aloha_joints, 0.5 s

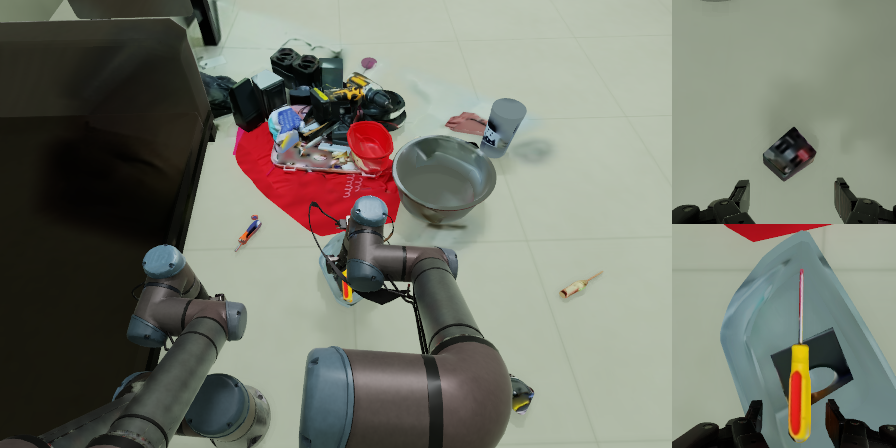R joints 89 -99 137 -127 -81 173, 349 -57 91, -1 15 -99, 7 -99 -16, 55. L joints 88 -115 152 -126 -90 -12, 244 325 59, 0 0 -100, -15 99 0, 71. Camera -135 -47 1066, 56 2 -83, 1 -100 -2
[1.543, -2.004, 2.645, -2.206, -1.567, -0.205, 0.81, 1.546, -1.731, 2.389, -2.215, -1.419, 3.017, 0.62]

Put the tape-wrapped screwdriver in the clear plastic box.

[1.543, -2.004, 2.645, -2.206, -1.567, -0.205, 0.82, 1.460, -1.697, 2.347, -2.212, -1.428, 3.018, 0.62]
